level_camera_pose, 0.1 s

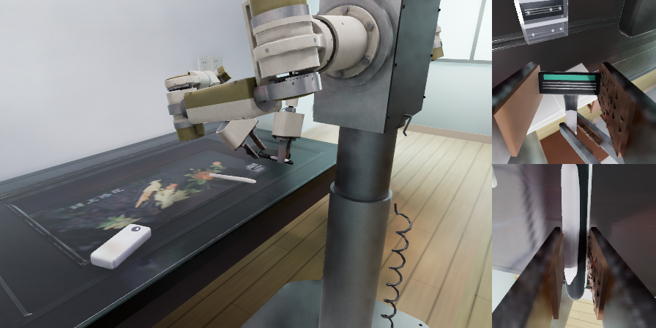R 126 437 1159, -14 97 -21, 60 25 76, 14. L 41 425 1211, 59 80 13, 53 -50 68, 39. Camera 504, 0 36 93, 100 1 0
R532609540486597479560525576014 L510606553559580513553450568039

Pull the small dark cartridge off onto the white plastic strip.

R532609539485597479559526576000 L510606553558580514553450569000
